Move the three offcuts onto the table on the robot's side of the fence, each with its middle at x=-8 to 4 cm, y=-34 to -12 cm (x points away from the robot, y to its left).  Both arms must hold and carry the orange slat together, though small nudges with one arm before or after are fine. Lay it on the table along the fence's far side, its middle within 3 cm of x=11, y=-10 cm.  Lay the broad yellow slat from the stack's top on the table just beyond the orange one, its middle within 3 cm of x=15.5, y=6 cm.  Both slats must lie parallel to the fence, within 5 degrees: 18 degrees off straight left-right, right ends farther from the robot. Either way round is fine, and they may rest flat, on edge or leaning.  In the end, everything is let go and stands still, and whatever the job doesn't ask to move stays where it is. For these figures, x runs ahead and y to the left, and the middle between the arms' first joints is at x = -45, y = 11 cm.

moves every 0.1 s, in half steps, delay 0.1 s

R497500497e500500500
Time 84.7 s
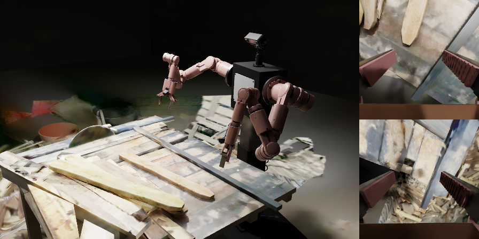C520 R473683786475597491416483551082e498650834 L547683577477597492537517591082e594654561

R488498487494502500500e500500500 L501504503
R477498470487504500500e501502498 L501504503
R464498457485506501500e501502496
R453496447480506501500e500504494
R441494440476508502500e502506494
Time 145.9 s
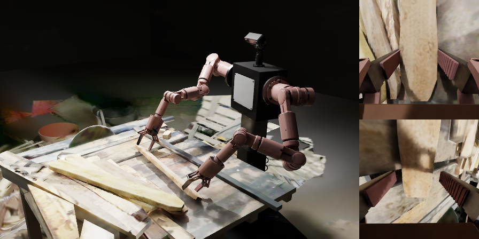C520 R446708676457583463429444456080e535639743 L508708568437578507573555541062e621665558

R499504497
R498504499
R498504499
R499504497
R496504499
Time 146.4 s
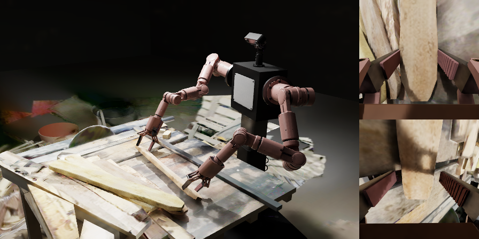C520 R446709676457583463429444457080e534639743 L508708568437578507573555541062e621665558

R496502499e498488495
R498502499e499488496
R501504498
R499504497
hold
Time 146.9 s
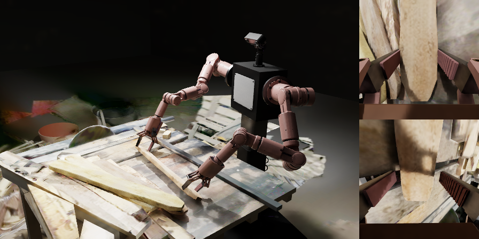C520 R445710675457583463429444457080e534637742 L508708568437578507573555541062e621665558

hold
hold
hold
R500500500500502500460
R500500500500502500460
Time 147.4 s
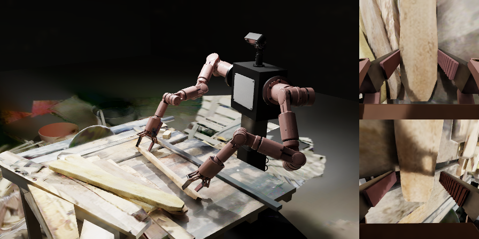C520 R445710675457583463429444457076e534637742 L508708568437578507573555541062e621665558

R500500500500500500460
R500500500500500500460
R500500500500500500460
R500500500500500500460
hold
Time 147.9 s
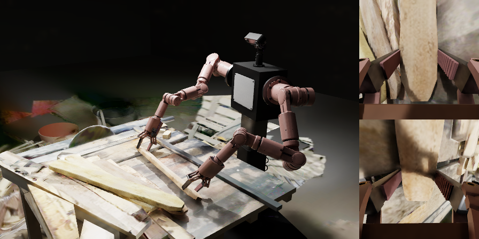C520 R445710676457583464429444457062e534637742 L508708567437578507573555541062e621665558

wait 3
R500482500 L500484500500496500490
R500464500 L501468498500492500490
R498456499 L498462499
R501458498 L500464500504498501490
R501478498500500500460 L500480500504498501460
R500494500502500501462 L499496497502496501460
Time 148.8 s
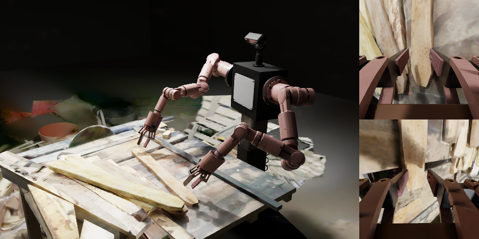C520 R445701675457582463429444457030e534634741 L508701568437577506572556541032e620663557

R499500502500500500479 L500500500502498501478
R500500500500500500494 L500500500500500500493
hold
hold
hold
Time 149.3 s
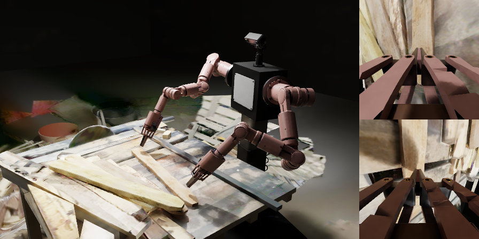C520 R445701675457583464429444456000e535634741 L508701568437577506572556541000e620663556

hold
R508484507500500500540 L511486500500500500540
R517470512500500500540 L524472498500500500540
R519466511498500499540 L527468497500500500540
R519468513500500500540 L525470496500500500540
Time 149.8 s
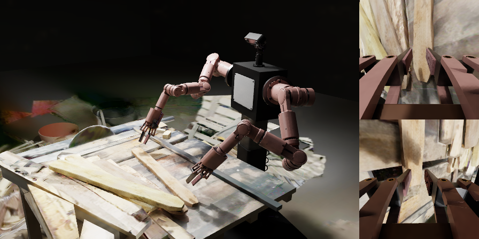C520 R447696677456582464430444457034e537634740 L511697568436577506572556541034e621662555

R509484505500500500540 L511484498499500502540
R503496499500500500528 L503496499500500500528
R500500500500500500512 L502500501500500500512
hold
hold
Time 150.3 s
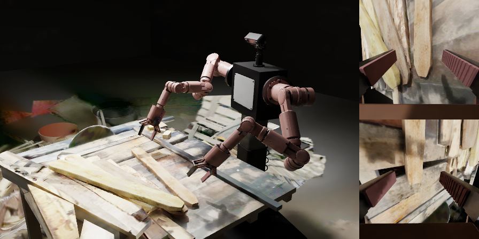C520 R449693678457583464429444457080e540634739 L513694567436577506572556541081e623661554

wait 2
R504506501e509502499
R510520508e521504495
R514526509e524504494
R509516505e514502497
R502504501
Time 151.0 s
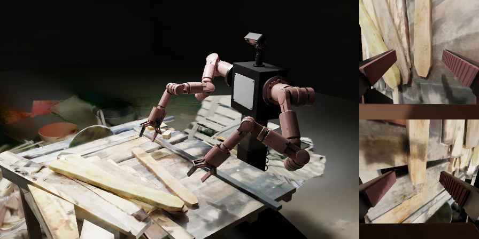C520 R450697680457583464429444457080e543635738 L513694567436577505571557541081e623661554

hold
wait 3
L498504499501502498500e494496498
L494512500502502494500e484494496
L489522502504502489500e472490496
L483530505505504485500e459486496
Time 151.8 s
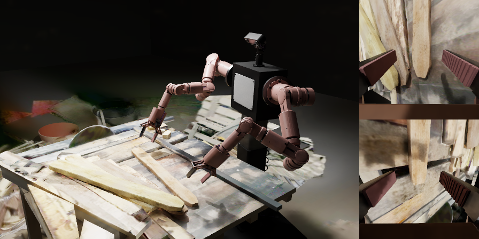C520 R450697680457583464429444457080e543635738 L513696567439579507574553542081e621660554

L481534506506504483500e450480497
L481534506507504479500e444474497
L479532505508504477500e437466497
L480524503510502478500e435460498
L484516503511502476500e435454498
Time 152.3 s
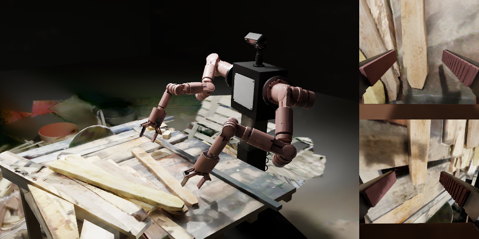C520 R450697680457583464429444457080e543635738 L508706569455588515583535542081e607653553

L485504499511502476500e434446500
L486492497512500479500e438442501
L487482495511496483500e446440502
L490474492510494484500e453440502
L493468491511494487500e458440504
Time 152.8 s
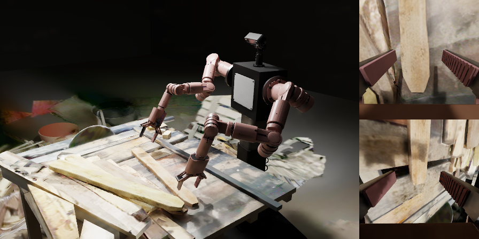C520 R450697680457583464429444457080e543635738 L506706568474593525588512546081e591639553

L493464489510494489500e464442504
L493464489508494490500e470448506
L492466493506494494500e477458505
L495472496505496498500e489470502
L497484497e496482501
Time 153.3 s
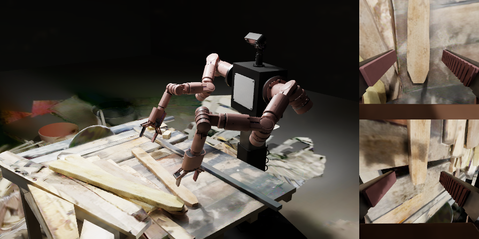C520 R450697680457583464429444457080e543635738 L505698566481593531586501551081e583626554

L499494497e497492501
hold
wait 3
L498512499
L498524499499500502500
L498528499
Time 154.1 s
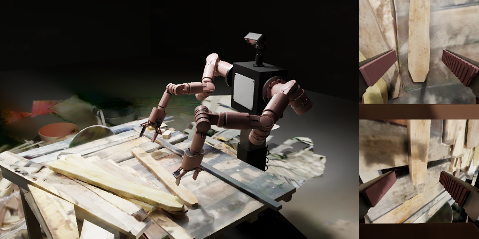C520 R450697680457583464429444457080e543635738 L504698565480593531586501551081e583624554

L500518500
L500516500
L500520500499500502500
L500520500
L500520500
